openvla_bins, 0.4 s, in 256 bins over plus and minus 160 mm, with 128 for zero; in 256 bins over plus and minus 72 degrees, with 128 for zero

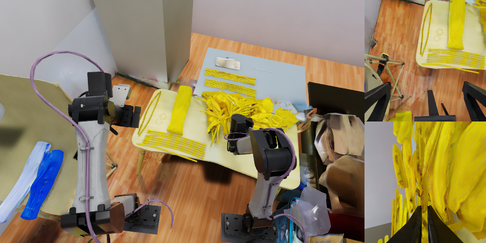R 328 -4 1001, 57 -43 70, -15 79 60, 7. L -200 -19 708, 5 3 100, 99 12 -6, 90. Camera 919, 2 -51 -86

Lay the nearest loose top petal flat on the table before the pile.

122 131 125 128 128 128 9 128 128 128 128 128 128 255
